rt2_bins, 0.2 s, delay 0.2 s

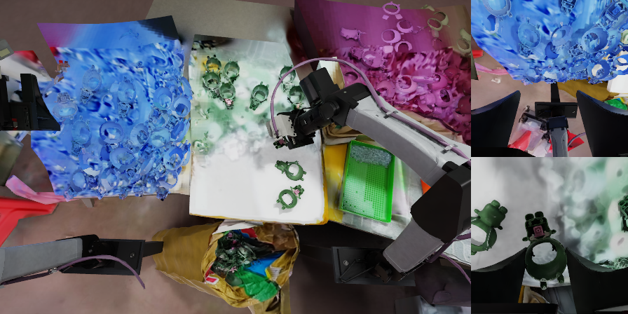R 374 -154 92, 1 48 -88, 92 33 19, 58. L 276 448 311, 44 1 -90, 2 -100 0, 87. Camera 74 11 705, 34 1 -94, 3 -100 0

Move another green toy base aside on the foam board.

0 128 128 123 128 128 128 132 128 128 128 128 128 128 0
